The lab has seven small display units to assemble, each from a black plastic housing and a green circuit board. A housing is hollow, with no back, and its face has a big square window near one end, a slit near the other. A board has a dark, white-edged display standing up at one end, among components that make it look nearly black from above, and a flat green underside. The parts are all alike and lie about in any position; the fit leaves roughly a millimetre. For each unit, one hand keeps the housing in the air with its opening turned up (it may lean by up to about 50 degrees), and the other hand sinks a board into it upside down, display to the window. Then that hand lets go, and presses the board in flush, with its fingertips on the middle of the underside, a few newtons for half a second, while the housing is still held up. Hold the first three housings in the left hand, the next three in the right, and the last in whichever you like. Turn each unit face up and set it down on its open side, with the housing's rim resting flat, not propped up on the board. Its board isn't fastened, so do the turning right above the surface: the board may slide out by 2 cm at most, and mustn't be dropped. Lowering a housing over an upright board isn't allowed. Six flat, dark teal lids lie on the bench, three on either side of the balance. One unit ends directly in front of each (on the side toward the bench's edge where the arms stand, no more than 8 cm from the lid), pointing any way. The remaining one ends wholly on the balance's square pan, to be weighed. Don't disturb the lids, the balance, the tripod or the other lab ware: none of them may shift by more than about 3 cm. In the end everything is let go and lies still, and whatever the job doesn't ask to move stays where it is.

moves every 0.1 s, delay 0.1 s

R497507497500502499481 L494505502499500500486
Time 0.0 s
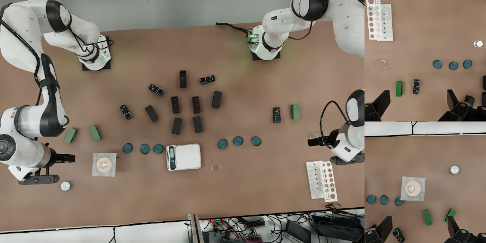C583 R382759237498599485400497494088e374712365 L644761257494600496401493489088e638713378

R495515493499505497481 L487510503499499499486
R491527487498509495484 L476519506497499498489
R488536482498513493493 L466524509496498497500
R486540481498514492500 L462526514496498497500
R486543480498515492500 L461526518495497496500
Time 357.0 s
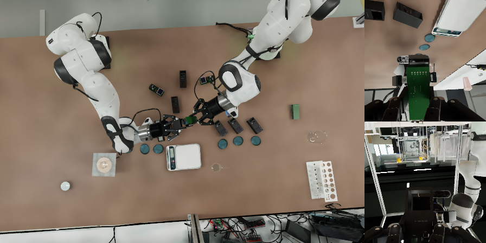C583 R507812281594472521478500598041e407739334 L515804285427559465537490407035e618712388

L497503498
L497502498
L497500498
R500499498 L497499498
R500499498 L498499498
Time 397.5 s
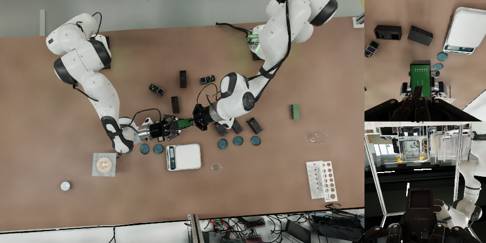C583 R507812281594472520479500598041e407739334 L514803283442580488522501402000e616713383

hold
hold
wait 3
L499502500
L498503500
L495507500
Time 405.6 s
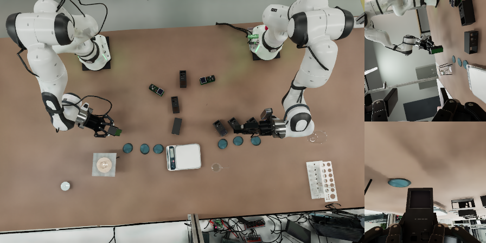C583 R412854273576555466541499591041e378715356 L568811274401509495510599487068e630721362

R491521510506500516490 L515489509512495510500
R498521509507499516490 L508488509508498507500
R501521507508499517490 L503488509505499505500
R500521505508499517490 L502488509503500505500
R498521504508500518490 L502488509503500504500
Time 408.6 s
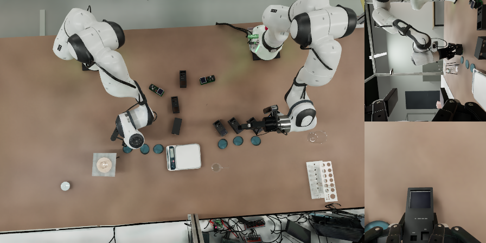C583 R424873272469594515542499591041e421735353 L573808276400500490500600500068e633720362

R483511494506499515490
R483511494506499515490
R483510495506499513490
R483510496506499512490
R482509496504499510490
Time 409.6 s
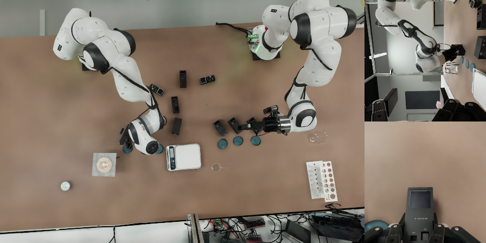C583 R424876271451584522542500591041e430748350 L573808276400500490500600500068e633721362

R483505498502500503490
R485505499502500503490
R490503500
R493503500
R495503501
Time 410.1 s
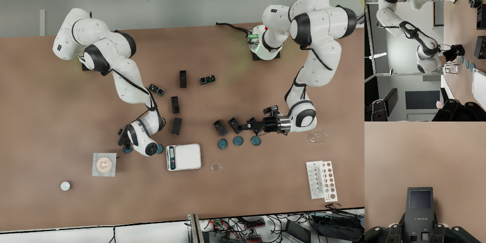C583 R421876270449583524542500591041e431749349 L573808276400500490500600500068e633721362

R496503501
R496503501
R497502501 L505505497501501498500
R497502501 L510511494502502496500
R498501500500500500516 L519522488503504492500
R499501500500500500516 L528532484504505488500
R499500500500500500516 L532536481506506486500
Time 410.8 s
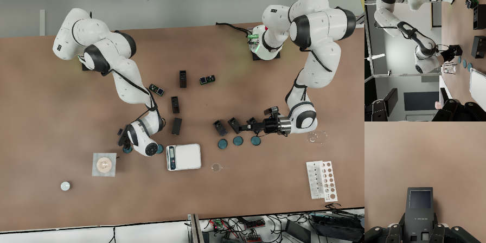C583 R420876270448582524542500591044e431749348 L575811275400503492503600500068e632722360

R502499500500500500510 L535538480506506485500
R507496500 L536539479507506484500
R511493499 L536539479507506483500
R511493499 L529531483506505487500
R511493499 L530531484505505486500
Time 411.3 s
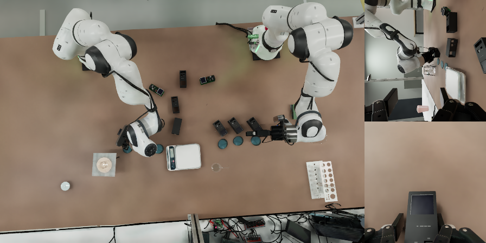C583 R418878270447581525543500590057e431751348 L585822269402518498518598503068e633727353

R510493500 L532533484505505485500
R508494502 L537536483506505484500
R505495504 L532528485505504487500
R502496505 L534529486505503486500
R501497504 L537531486505504485500
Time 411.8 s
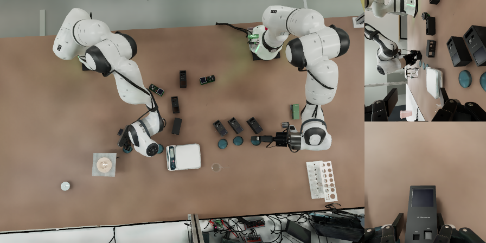C583 R421877269447582523542501591057e431751348 L595833263406533505534594505068e633733346

R500497504 L541534486505504483500
R500498503 L535527488504503486500
R501498503 L537527489504503485500
R502497502 L540529491504503483500
R503496501 L546531491504503481500
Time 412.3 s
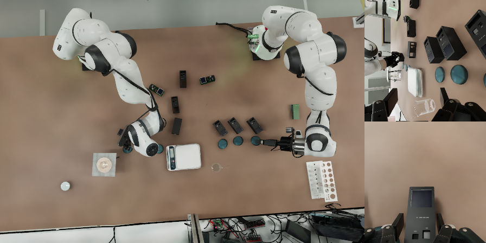C583 R421876270448582524542501591057e431750349 L605843260412547510548588505068e633739341

R503497501 L538524492504502485500
R505493499 L540523494504502484500
R507489497 L544525497503502483500
R510486496 L550527498503502480500
R509488495 L540520499503501484500
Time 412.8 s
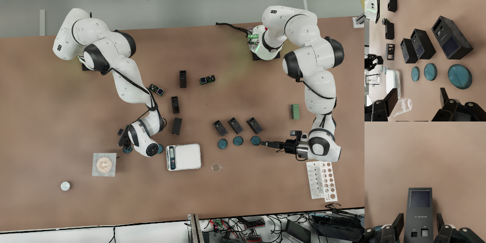C583 R422873270449582524543500590057e430748349 L617852259422561515563578504068e633743338

R510484494 L541517503503501483500
R509479493 L543517506502501481500
R510475492 L548518509502501479500
R512470492499498500521 L550514515501500478500
R512467493499497500521 L551512521501500478500
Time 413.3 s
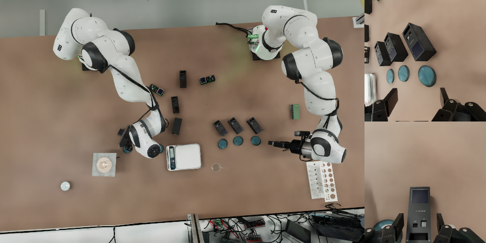C583 R426866269450583525543499590058e429746350 L631859259436575517576565501068e632743338

R512467494500496500518 L549509526501499479500
R514474496501492499510 L546502532500498479500
R516482497502488498500 L544495537500497479500
R517489499502486498500 L542491541499496480500
R518495501502484497500 L538486545498496481500
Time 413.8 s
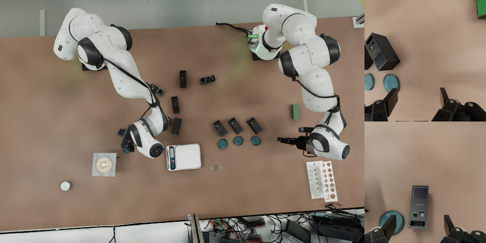C583 R431856268451584522537497593078e427742353 L649864265458589518590543500068e628740341

R520499502502483496500 L536484548498496481500
R521502502502482495500 L534483550498496482500
R515503501501486496500 L522485541498496487500
R515504501501485496500 L520485542498496488500
R516504501501484495500 L521485544498496487500
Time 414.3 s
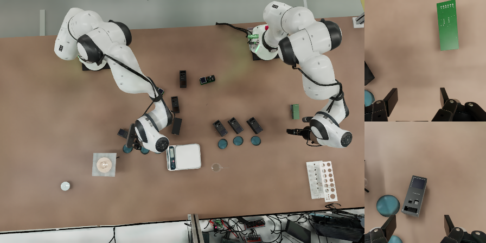C583 R438854270451586517521492598078e427740356 L662861277478596516598522500068e624730351

R519504501501482494500 L526484548497495484500
R515504501501486496500 L517486539497496489500
R519503503501483495500 L512487538497496491500
R524504504502479493500e491489504 L512488537497496491500
R530504505502475491500 L510491531497497493500e505480534
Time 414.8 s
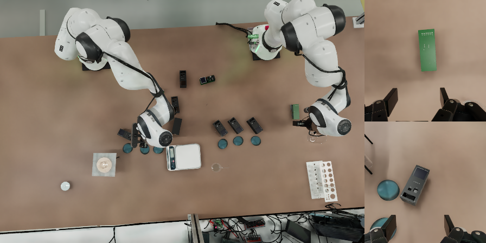C583 R443855271453588513505488599078e426738357 L671857287493599514600506501068e624722360

R534504507503473491500 L503493523497497496500e502485526
R534503507503472490500 L498497516498497499500
R534502507503472490500 L497500511
R534503507503472490500 L498501509
R534503508504472491500 L499501508
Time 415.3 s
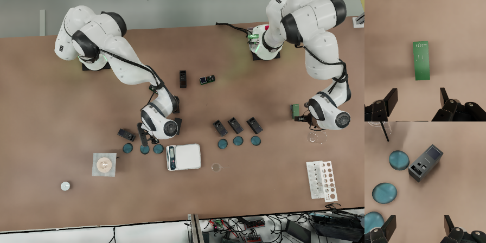C583 R457855275462592503470485594078e424734360 L673854293500599513600500502068e622719367

R534503508504472491500 L500501507e497498505
R534503507503472491500 L499500506e495499504
R534503506503472490500 L498500504
R534503506504472490500 L497500500
R534503507504473490500 L497501499
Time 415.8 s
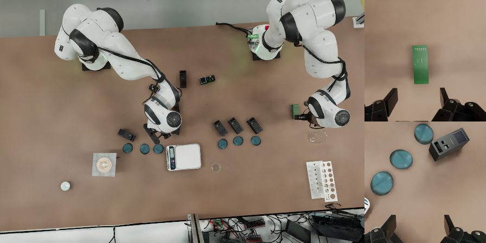C583 R470855279473596497439485578078e422731362 L674854295500599512600499504068e622718368

R535503507504473490500 L498500498
R537503509504473489500 L500500498e489504496
R538504510505474489500 Le488504496
R527505507504481491500
R524505506504483492500 L504501501
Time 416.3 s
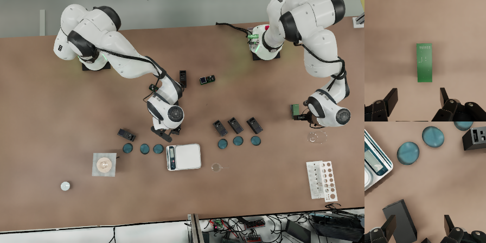C583 R483854282485599495416489552078e420730361 L672854294498599510600501506068e621718368

R523504504503484492500 L504502502502502498500
R524504504503484492500 L503501501
R519504502502489494500
R517504501502490495500 Le489505495
R516505500502491495500 Le490504496
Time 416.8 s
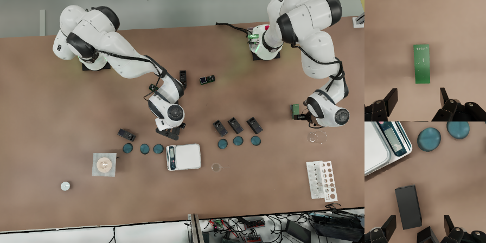C583 R489854285492600497407493537078e419730360 L673855295500599511600500504068e619719367

R517505500502492495500 L500498498
R516505499501493495500 L500498498
R516505499501493495500
R514505498501494496500
R513505498501495496500
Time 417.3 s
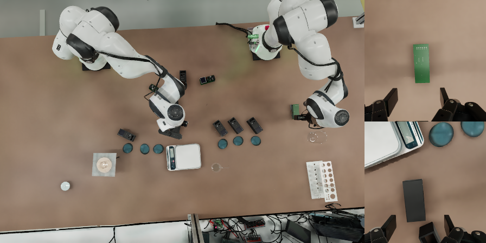C583 R493854287496600499404496526078e419730360 L673854294500599512600499504068e616720366

R513505497501495496500
R512505497501496497500
R510506496500498497500 Le497501499
R508506496 Le497501499
R507507496
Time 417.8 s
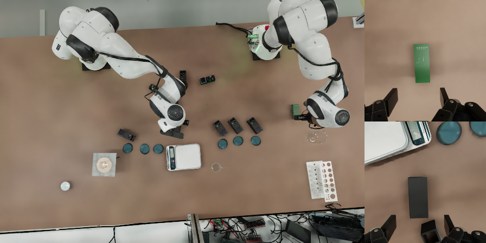C583 R495854287498600500402498522078e419730359 L673854294500599511600500504068e616720366

R507507496
R507507496 L501501501
R505507496 L501501501
R504507496
R503506497
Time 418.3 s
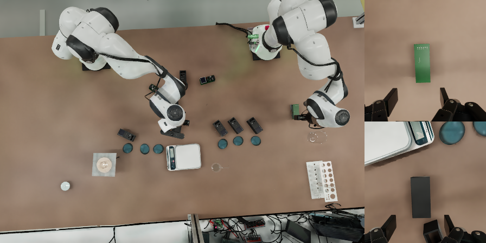C583 R496854287500600500402500522078e419730359 L673854294500599511600500504068e615721366

R502504498
R502502499
R502500499
R501499499
hold
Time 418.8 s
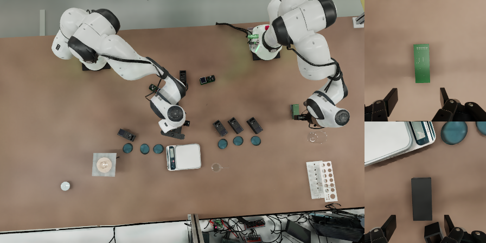C583 R497856286500600500402500522078e420731358 L673854295500599511600500504068e615721366

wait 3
R499504499 L500503504
R498508498 L500506508
R498517496 L500512516
R498525494500499501500 L501517523
R500530493 L501522524
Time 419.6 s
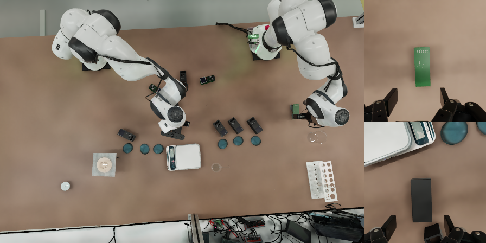C583 R496858286500600500402500522078e421732357 L673856297499599513600500504068e615721366

R501532493 L501525523498499500500
R502530494 L500526516
R503527495 L500526510
R503518496 L500521504
R503514497 L502519501
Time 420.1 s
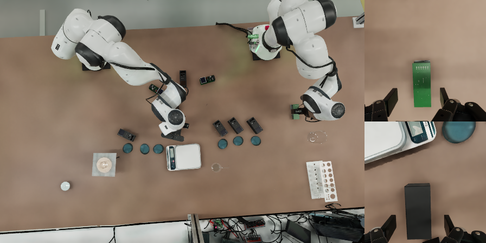C583 R495869284498600500402498521078e424737355 L673863305498599513600501505068e615721365

R503511497 L503518500
R503510498 L503517499
R503509498 L504516500
R503508498 L504515500
R502507498 L504514500
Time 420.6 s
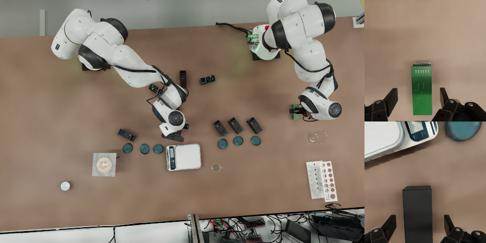C583 R496873284498600500402498521078e426740353 L672868306498599512600502505068e615723362

R502506498 L503515500
R502504499 L503512499
R502502499 L503510499
R503501499 L503508498
R503500499 L502507498
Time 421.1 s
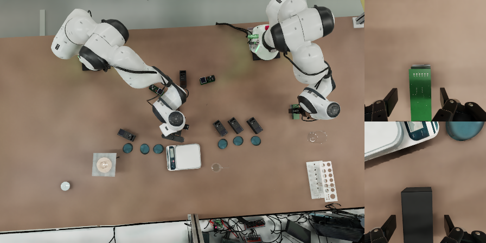C583 R496875283498600500402498521078e427741353 L673871306498599513600501505068e615724360

R502500499 L502506497
L502505497
L502505497
L502504497
L502504498
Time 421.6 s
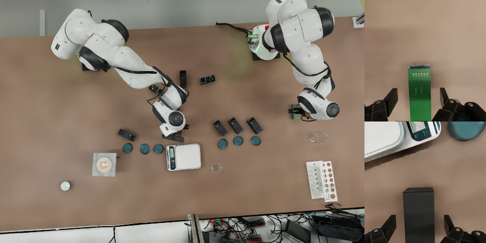C583 R496875283499600500402499521078e427741353 L673872306499599512600501505068e615725360

L501502499
hold
hold
hold
L498499500
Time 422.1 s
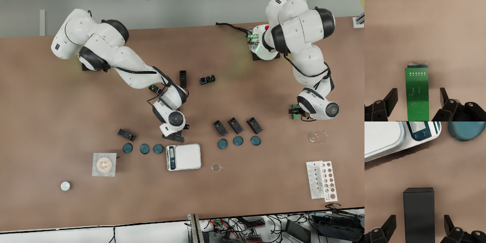C583 R496875283499600500402499521078e427741353 L674873306499599511600500505068e616725359

L498499500
L498499500
L498499500
L498499500
L498499500
L498499500
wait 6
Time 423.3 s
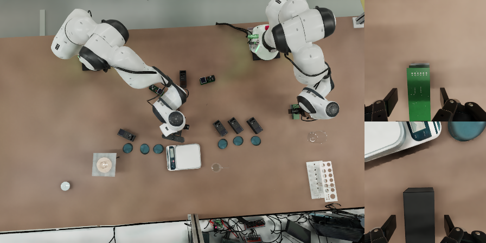C583 R496875283499600500402499521078e427741353 L673873306499599511600501505068e616725359

hold
R500500501500500500460 L501500500500500499460
R500500501500500500460 L501500500500500499460
R500500501500500500460 L500500500500500499460
R500500501500500500460 L500500500500500500460
R500500501500500500460 L500500500500500500460
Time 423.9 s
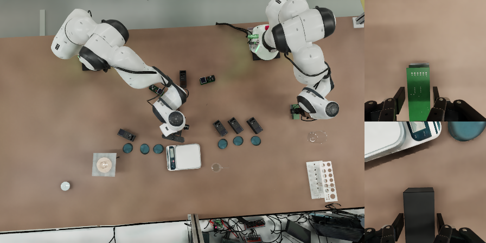C583 R496875283499600500402499521057e427741353 L673873306499599511600500505047e616725359

R500500501500500500460 L501500500500500500462
R500500501500500500460 L501500500500500500465
R499500500500500500460 L501500500500500500465
R499500500500500500460 L501500500500500500465
hold
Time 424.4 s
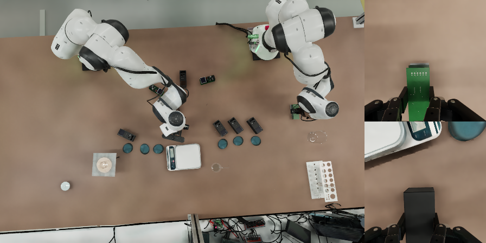C583 R496875283499600500402499521044e426741353 L673873306499599511600500505035e616724360

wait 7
R499499500 L501499500
L501498500
R499492500 L501491500
R499485500 L501485500
R499471500 L498471500
R499458500 L494461501
R497453501502498498490 L481457497503503505490
R494453502504496497490 L469458493505505508490
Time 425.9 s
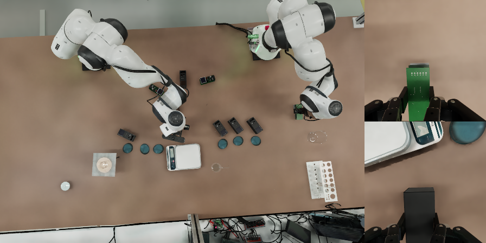C583 R497870282501600499402501521044e425739353 L675866304501600510600499504035e615722363

R492464503505493495490 L459467487506507511490
R491475503506492492490 L456473481506508512490
R492484504507491491490 L455477478506509512490
R494490504506493493490 L468483484505507508490
R497492502504493491490 L469485483505508508490
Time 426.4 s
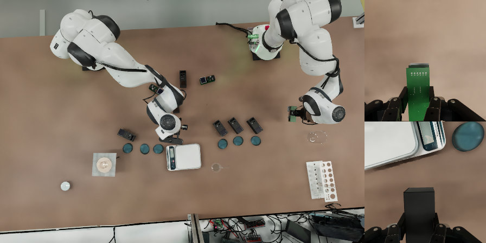C583 R496860281509599505401509513044e419733353 L661856299488598513599512495035e618718370

R500492501502492489490 L468486483505509509490
R501491501502491487490 L462484480505510512490
R499491501501493490490 L469486482504508510490
R500493498499494489490 L467486481504508510490
R502495497497494488490 L465486482503509510490
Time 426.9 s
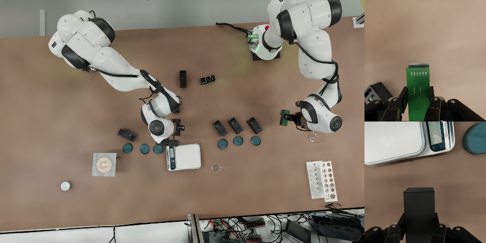C583 R495860280522597509402521505044e414732349 L648853294479596518596524485035e619719368

R504498496497493487490 L460486480503510511490
R503498498497494490490 L468489484503508509490
R503501496496495491490 L467489484503509509490
R505503494495496491490 L466489485503510509490
R507506493495496490490 L461488483502511510490
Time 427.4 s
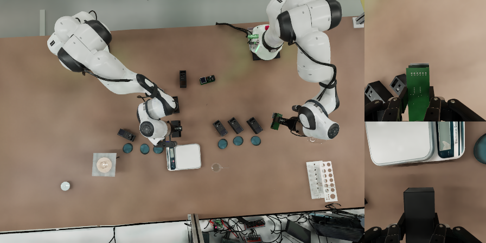C583 R496861278534594507406535497044e411731347 L634848288469593521590536475035e619719367

R506506494496497493490 L470491486502509507490
R505507494497498492490 L468490487501509507490
R505508494498498491490 L465489488500510508490
R505509495499499489490 L459486488500511510490
R504507495499499492490 L468489491500509507490
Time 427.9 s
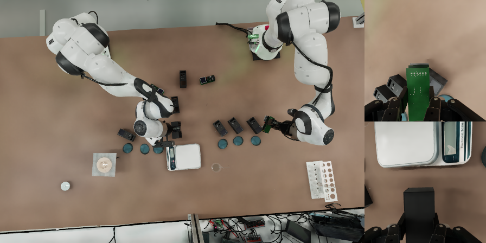C583 R496864277543590504410543493044e409732344 L623844284462590522582544464035e618720365

R503506495500499491490 L467487492499509507490
R504505496500499490490 L464486493498509507490
R505505497501500488490 L458483493497511509490
R504504497500500490490 L464484496498509507490
R504504496500500490490 L462481498496509507490e505495506
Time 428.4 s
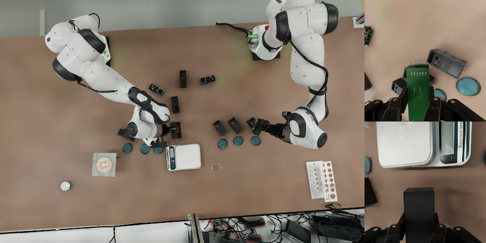C583 R495867276555584504417555493044e404734338 L608840280455587522572550452035e617721365

R505504496500499489490 L460478499495509507490
R505504497501499488490 L454475499493510508490
R505503497501499490490 L463479499494508506490
R505503496501500490490 L462479500493508505490
R506502498502499488490 L460479501492508505490
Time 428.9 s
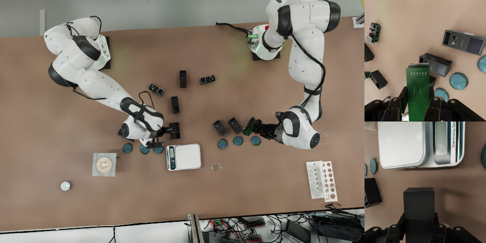C583 R493869276564577504423564493044e399736333 L595834278450584521562551440035e618719368

R507501499502499486490 L455478501490509506490
R507500498502499488490 L463482503493507505490
R506500497502499488490 L463482506492507504490
R507499497502499487490 L462481507492507504490
R508499497502499486490e480516480 L457479507490508505490
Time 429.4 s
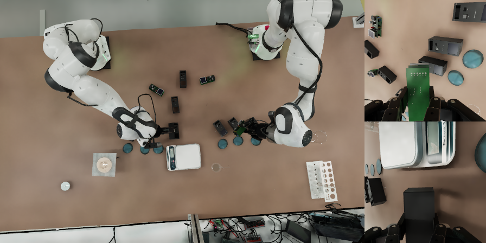C583 R492871276572569505431572494044e395739328 L581827277448584517553547429035e619717372

R508498497501499488490e483514483 L464482508492506504490
R507499496501499487490 L463481508492506504490
R507499496502499486490 L462480508492506503490
R507499496502499485490 L458477508490507504490
R507500496501499488490 L465482508492506503490
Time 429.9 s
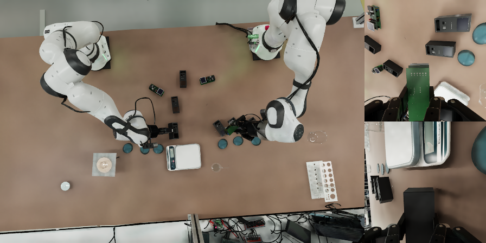C583 R491872276580559506441581494044e389742323 L568820277445583511545540420035e620714377

R508500496501500490490 L464481509492506503490
R508501496501500491490 L463480509492505502490
R508501497501500491490 L459478508491506502490
R508501497501500493490 L466482508493505502490
R509501497501500494490 L465481508493505502490
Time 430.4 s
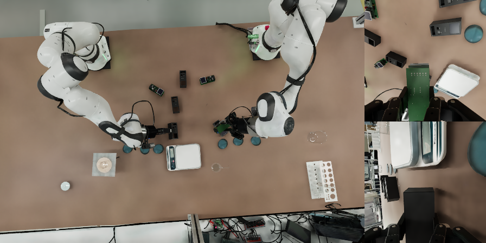C583 R491872276585552507448586495044e385745321 L555814278443582506538533414035e621713381

R509501497501499496490 L465480506492505501490
R509501497500499497490 L459477506491505501490
R509501497500499497490 L466481506493504501490
R509501497500499497490 L465480505493504500490
R507501497 L464478503492504500490
